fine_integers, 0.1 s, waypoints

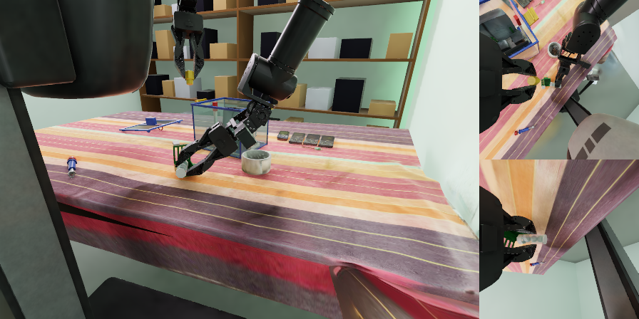R 182 -75 43, -37 73 -57, -22 53 82, 26. L 305 -50 279, -34 -15 -93, -60 80 9, 24. Camera -361 -415 321, 88 28 -38, 31 -95 0
18182,-7487,4263,5448,-25394,-13118,2586,30471,-5032,27895,8962,-26150,413,2357

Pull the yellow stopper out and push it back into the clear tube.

18563,-7364,4463,5122,-25171,-12868,0,30366,-5067,27928,8919,-26148,405,34
